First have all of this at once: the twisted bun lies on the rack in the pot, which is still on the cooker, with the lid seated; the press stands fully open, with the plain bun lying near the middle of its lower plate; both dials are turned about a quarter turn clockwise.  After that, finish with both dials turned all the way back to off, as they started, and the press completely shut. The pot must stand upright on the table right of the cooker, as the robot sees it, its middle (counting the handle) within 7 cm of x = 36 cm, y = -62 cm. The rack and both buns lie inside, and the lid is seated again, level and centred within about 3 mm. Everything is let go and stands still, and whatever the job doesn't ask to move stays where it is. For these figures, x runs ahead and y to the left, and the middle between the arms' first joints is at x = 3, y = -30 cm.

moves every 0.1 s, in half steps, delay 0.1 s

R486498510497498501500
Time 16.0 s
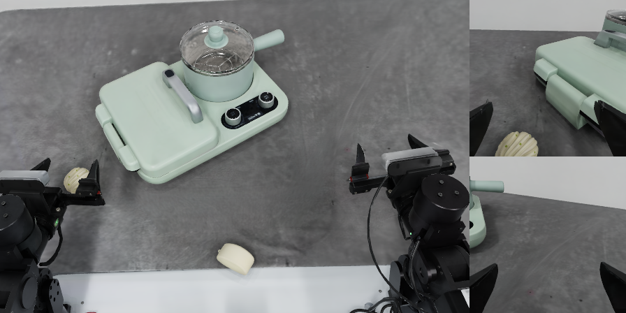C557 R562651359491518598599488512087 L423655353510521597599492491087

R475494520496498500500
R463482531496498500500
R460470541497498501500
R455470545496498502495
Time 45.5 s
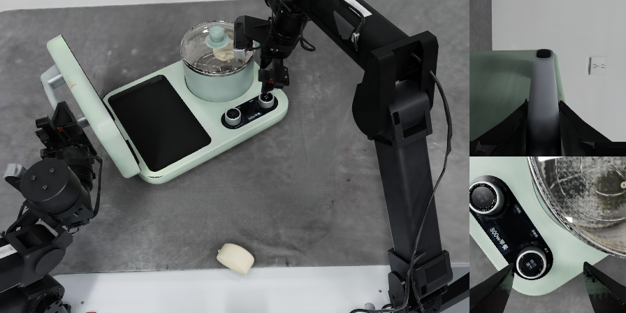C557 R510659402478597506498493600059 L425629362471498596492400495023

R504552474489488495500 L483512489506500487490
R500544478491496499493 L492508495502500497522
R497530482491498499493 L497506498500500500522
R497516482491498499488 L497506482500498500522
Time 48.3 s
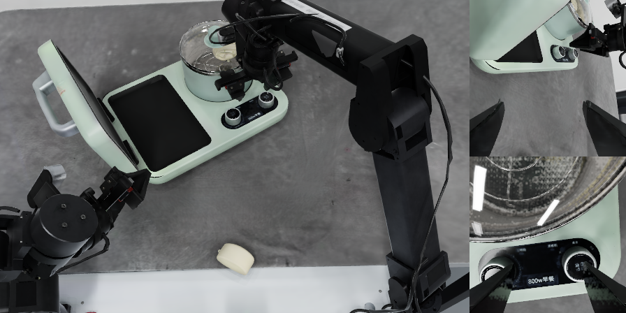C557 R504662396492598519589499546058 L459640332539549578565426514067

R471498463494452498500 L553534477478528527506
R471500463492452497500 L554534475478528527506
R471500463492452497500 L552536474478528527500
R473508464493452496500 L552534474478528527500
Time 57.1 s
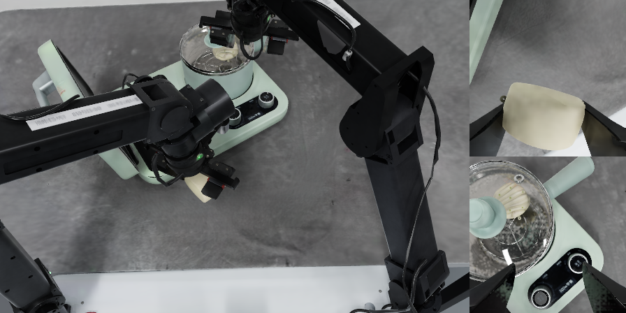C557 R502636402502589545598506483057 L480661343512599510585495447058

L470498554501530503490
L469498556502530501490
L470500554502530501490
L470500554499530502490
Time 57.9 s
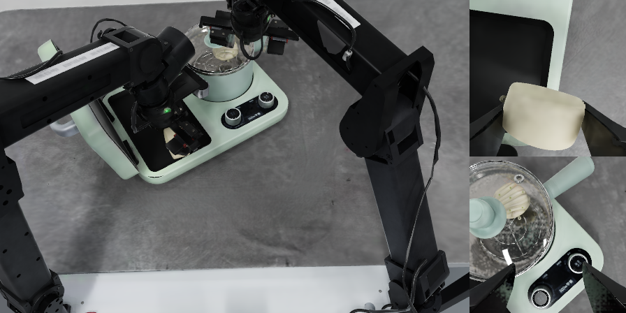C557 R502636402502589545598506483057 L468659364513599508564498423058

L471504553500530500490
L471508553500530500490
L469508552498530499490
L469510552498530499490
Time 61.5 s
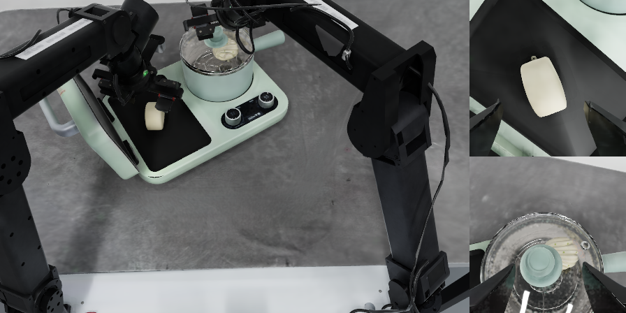C557 R488633417476573564594501534057 L453659386505597525596502473069

R481502512506486502500 L501500506506470499500
R485506509503490502500 L501500506506470499500
R484512506503490502500 L501500506507466497500
R487516506503492502500 L500500504507472497500
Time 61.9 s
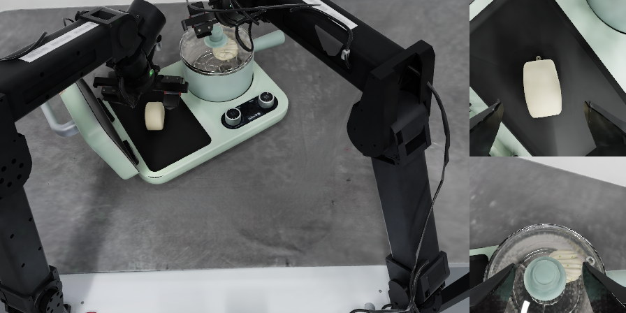C557 R486633420472570565591499540057 L454659386501596528600501493069

R489516502501494503500 L498500506507472500500
R491512504502496504500 L498498506507472500500
R492508502 L500498504506480499500
R493502500 L498500506503490499500
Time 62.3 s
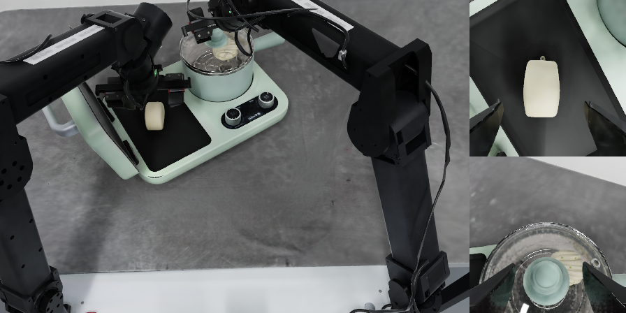C557 R485636420471570565591498542057 L455659386497595530600500509069

R493494500 L497500505
R493494500 L497500505
R494494498 L497500505
R494494498 L497500505
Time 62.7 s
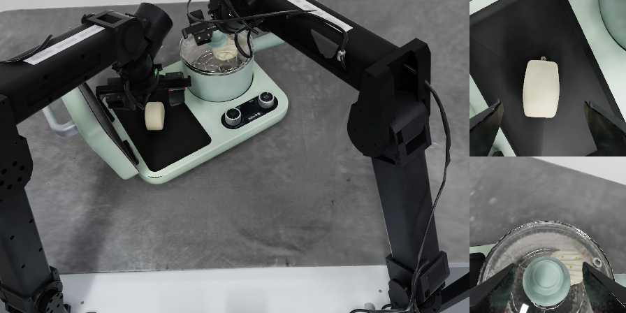C557 R485637420471570565591498542057 L455659386497595530599500511069

R496494500 L497500505
R496498500
R498500499
hold
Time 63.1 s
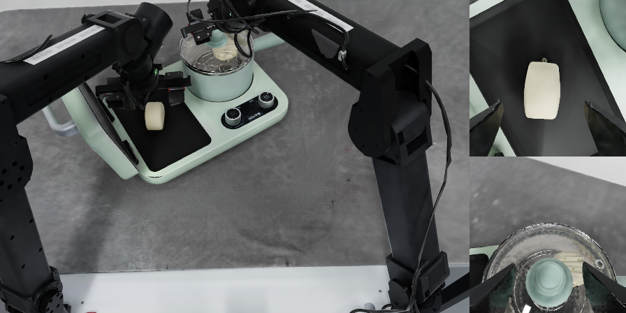C557 R485636420469569565590499543057 L454659387496595531599500511069

hold
hold
L498510506
L495518511
R500510500500500500494 L493534515502500501493
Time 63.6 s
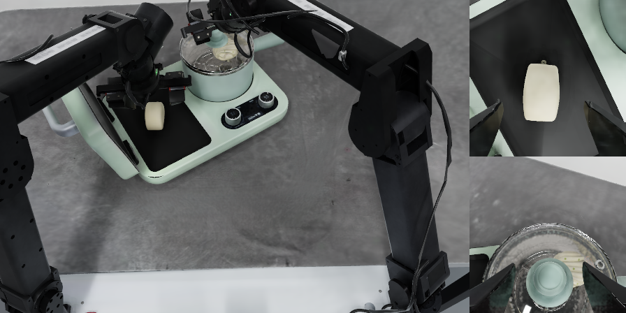C557 R485636420469569565590499543057 L455660387496595531599500511069

R502522501500498500494 L493544515500500500493
R502526501500498500493 L496542514500500500492
R501522503 L499536513501502498495
R499514502 L501526510501502498494
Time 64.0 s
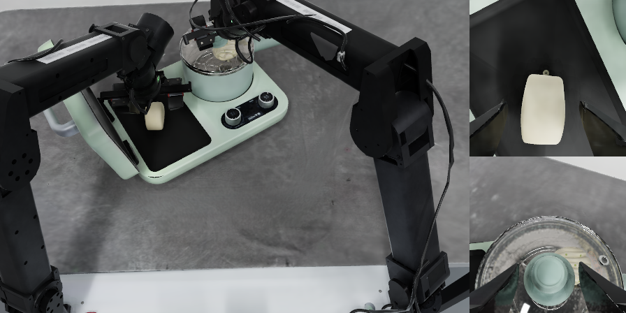C557 R485640420469570565590499544050 L454667390496595531599500512060

R499512502 L501520506
R499508502500502500492 L502512501498502499491
R499504502500502500492 L501508498498502499492
R499502502500500500464 L501506498498502499469
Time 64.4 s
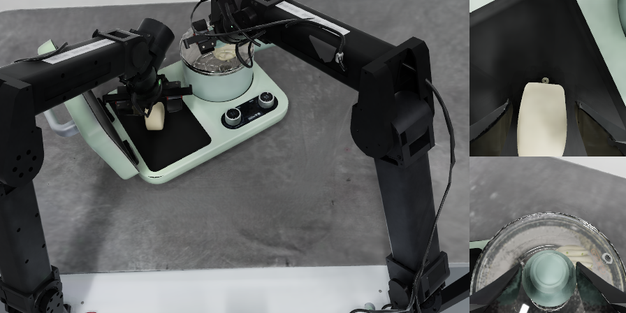C557 R485642420469569565590499544044 L454670391496595532599500512051

R501502503500500500468 L501504498498502499473
R499502502500500500480 L501504498498502499485
R499502502500500500480 L501504498
R499502502500500500480 L499502497
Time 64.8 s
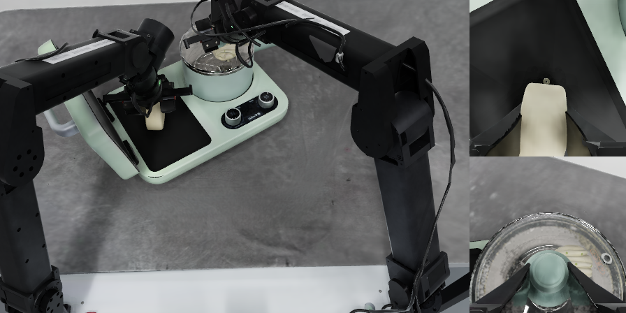C557 R485642420469569565590499544030 L454670391496595532599500511027

hold
R499494502 L500484496500500500506
R500488500 L502466494
R500480500 L500440493
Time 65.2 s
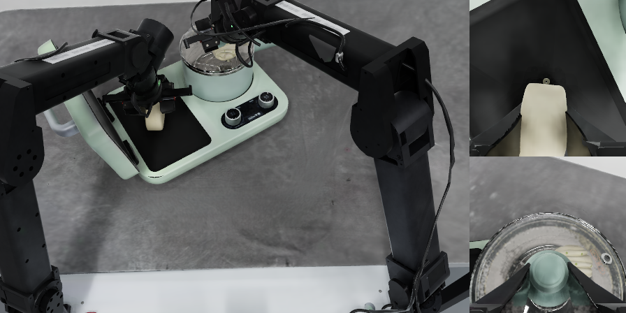C557 R485642420469570565590499544030 L454670391496595531599500511027

R499474502 L500424496
R498472503 L498428492
R498478503 L498454492
R498458503 L498462492
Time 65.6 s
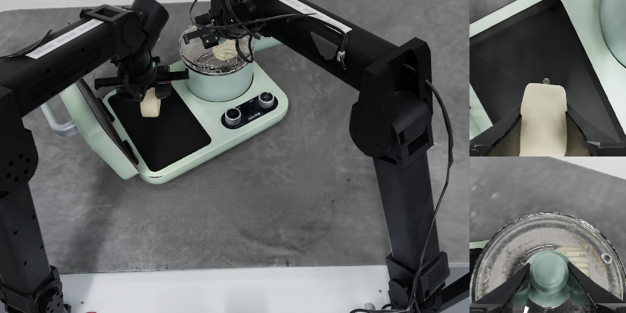C557 R485640420469570564590499544030 L453658391497595532599500511027

R498434503 L500458493
R499436502 L500468496
R500460500 L499484494
R501482498 L499494497
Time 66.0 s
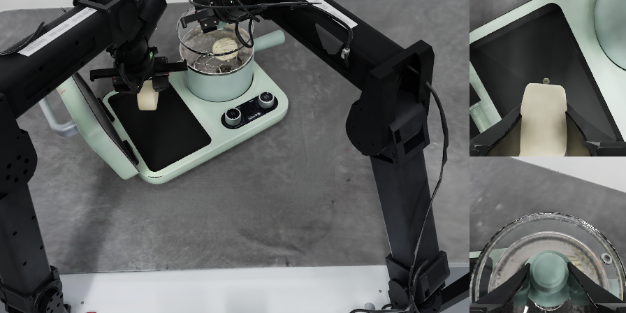C557 R485631420469569565590500544030 L453653390496595531599500511027

R497480501 L499494497
R496480502 L500492500
R496484502 L500494500
R497490501 L500494500
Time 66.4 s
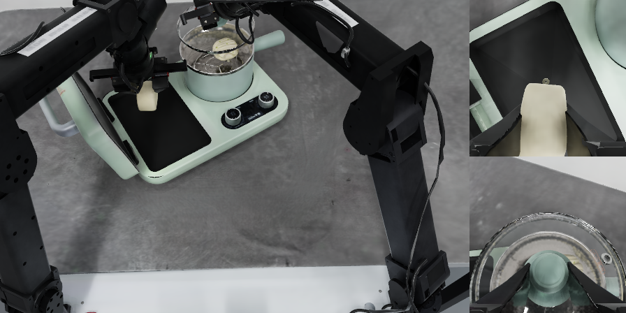C557 R485630420469570564590499544030 L453653390496595531599500512026

R496488502 L500496500
R496488502
R496488502
R498490503
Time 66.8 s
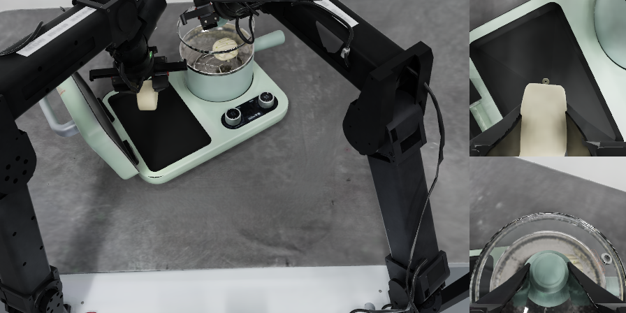C557 R485629420469571564590499544030 L453652390497595531599500512026

R498490503
R499492502
hold
hold
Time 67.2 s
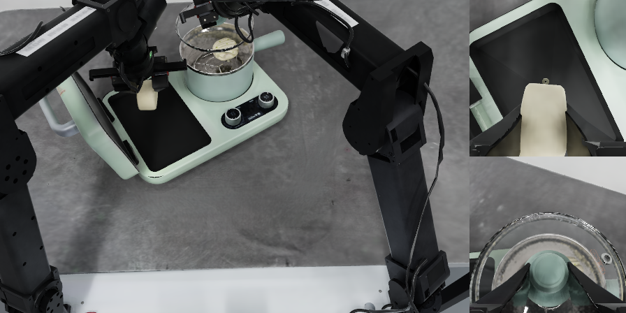C557 R485629420469570565590500544030 L453652390496595532599500512026

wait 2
R516500505 L512488510503504499500
R530498512 L526478519504508500500
R545496519 L540468530507512500500
R548492521 L545468533507516500500
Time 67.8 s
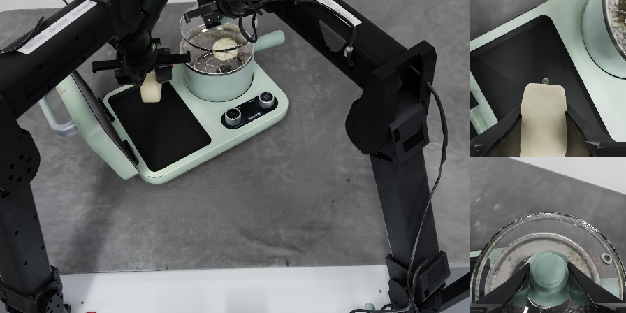C557 R488629421469570565590499544030 L456648393498594535600499509026

R538494515 L540470530506514502500
R541494514 L538476529506514502500
R548496518 L538480529506514502500
R559494523 L544482535507514500500
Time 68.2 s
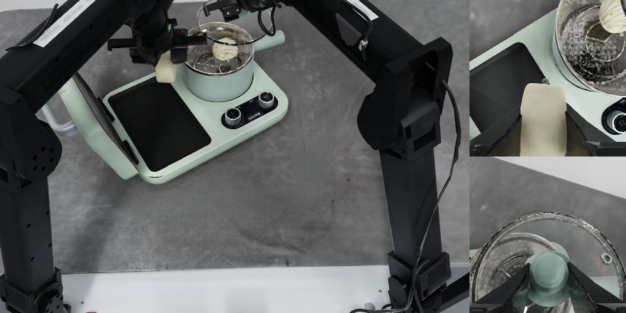C557 R495629425470570565590499543030 L464641399501592540600498502026

R560494524 L547486537509516501500
R557494522 L549498538508516503500
R554494520 L549506538506516502500
R554494520 L548522536505516503500
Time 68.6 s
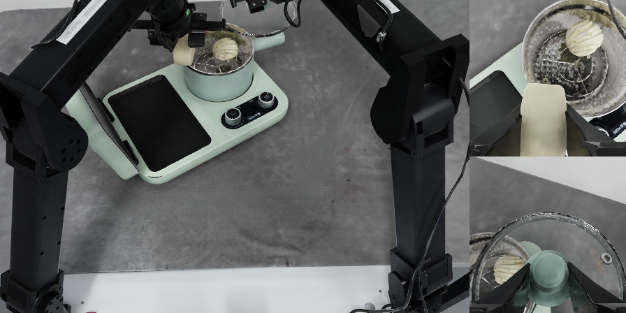C557 R508628430470570565591499542030 L474637407506588547600497492026

R555494521 L548532533505516503500
R549492517 L546544529505516503500
R541494514 L542550527506514502500
R517500506 L530560524504510500500
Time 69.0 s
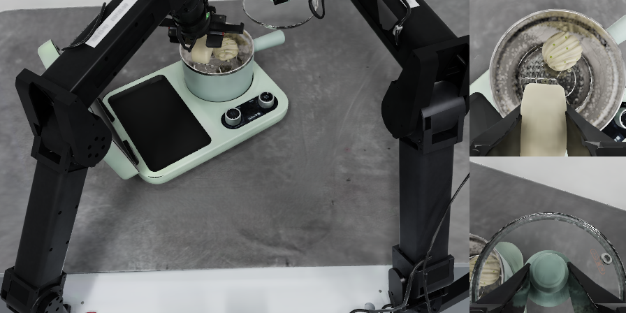C557 R519627434470569566591499542030 L482642412509587549599499483026

R503504499 L520568520503508499500
R495506497 L513566517
R495506497 L508556517
R495506497 L508536514
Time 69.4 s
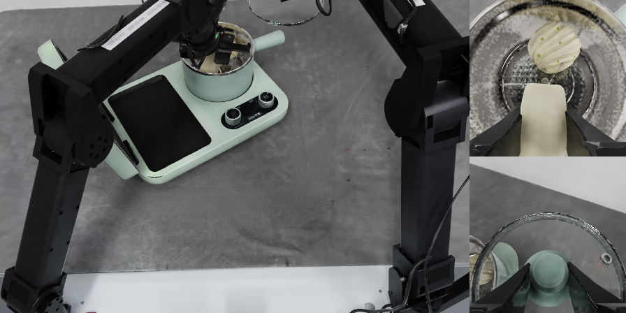C557 R521626435470569566591499543030 L485655414510587548598500479026

R495506497 L506526509
R496506500 L506514506501502498508
R497504501 L505508503
L502504504501502498522
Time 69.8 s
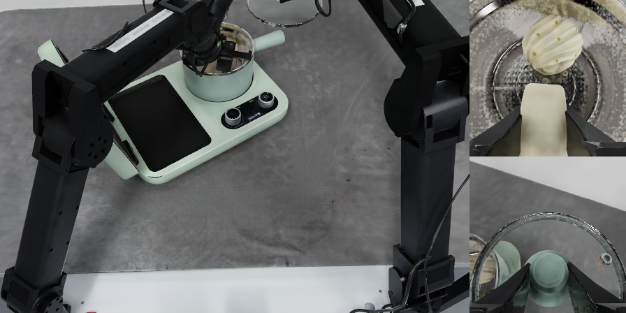C557 R520627435469569565590500544030 L485659415511586549598500479026

L502504504501500498522
L500486496501500498516
L499470487498500499505
L493448474499500497500
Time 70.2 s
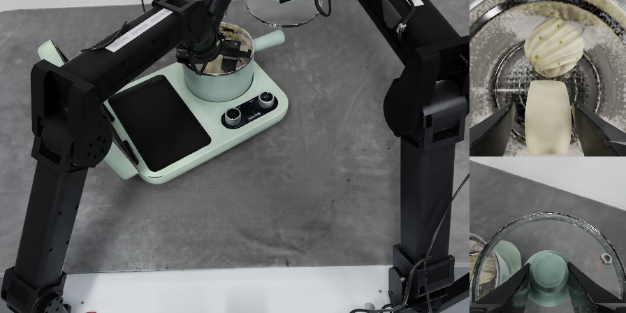C557 R520627435469569565590500544030 L485657415511586550598500479049

L489436465502498497500
L490434460502496497500
L480444457505490492500
L469454452509484487500
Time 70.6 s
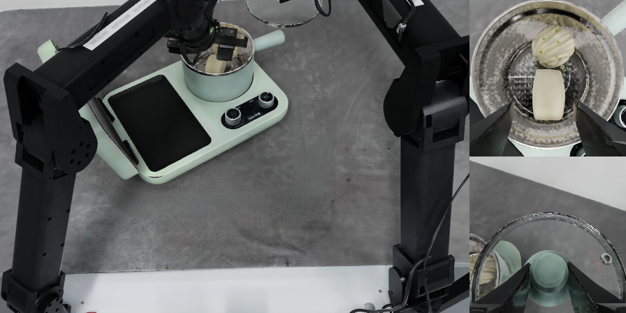C557 R520627435469569565590500544030 L483645408512585552598498481051

L469456459514480483500
L471452463516478479500
L472454458516478479500
L474460462515482481500
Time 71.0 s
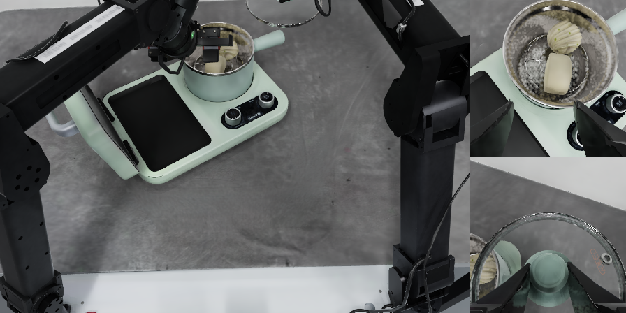C557 R520627435469569565590500544030 L477636399513580559599490492051

L475460465516482482500
L473464464516482482500
L470462462516480482500
L470462462517480480500
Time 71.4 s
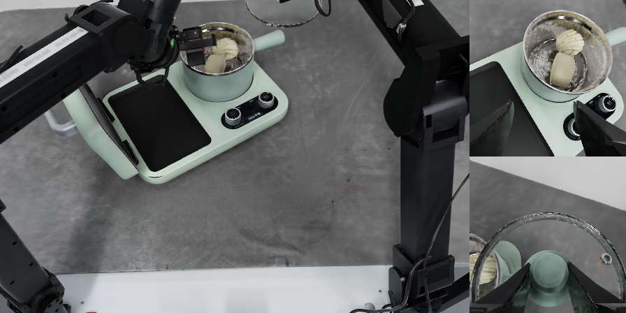C557 R520627435469569565590500544030 L471629391514573567598479501051

L470464462517482480500
L468464461519482481500
L468466461520482480500
L465466461520482480500
